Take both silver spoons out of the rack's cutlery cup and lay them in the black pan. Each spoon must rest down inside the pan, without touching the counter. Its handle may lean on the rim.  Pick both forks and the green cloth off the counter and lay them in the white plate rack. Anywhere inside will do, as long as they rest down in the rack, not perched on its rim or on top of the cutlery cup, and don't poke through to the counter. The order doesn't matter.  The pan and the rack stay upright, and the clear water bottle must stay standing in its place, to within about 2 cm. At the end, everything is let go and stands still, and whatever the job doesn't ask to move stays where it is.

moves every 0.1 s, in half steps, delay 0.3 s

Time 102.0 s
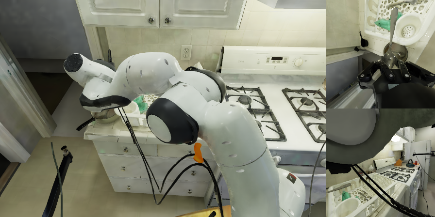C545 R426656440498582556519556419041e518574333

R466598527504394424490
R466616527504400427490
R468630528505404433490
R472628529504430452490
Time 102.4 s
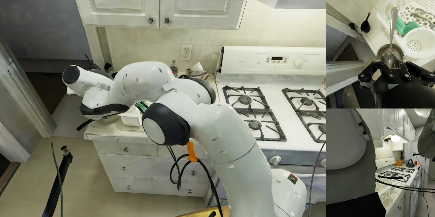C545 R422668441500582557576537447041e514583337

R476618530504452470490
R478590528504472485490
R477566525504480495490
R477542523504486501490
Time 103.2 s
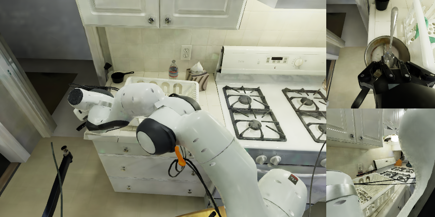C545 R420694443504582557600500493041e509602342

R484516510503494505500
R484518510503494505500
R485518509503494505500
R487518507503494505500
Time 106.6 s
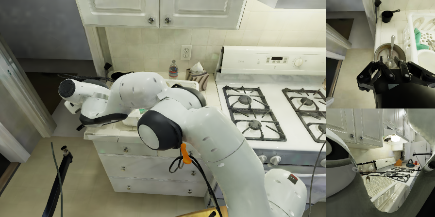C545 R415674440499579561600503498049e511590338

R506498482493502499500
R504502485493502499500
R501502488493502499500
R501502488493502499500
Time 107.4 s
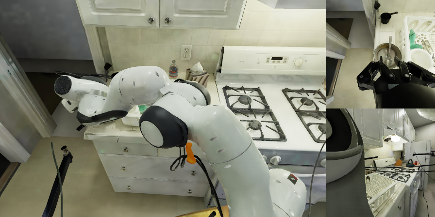C545 R416669436500579561600502498049e513584336

hold
hold
hold
hold
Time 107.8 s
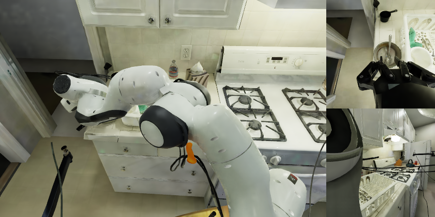C545 R416669435500581559600503496049e513584336

hold
hold
hold
hold
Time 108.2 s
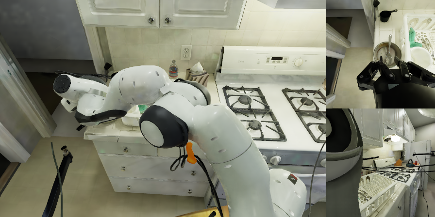C545 R417669435500581559600502496049e513584336

hold
hold
hold
hold
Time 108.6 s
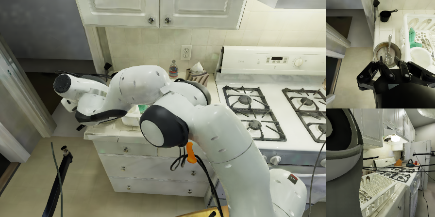C545 R417669435500581559600502497049e513584336

hold
hold
hold
hold
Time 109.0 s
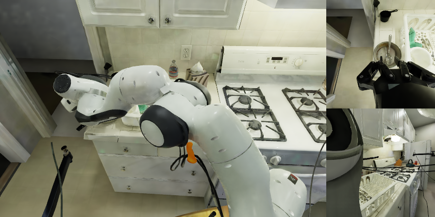C545 R417669435500581559600502497049e513584336

done
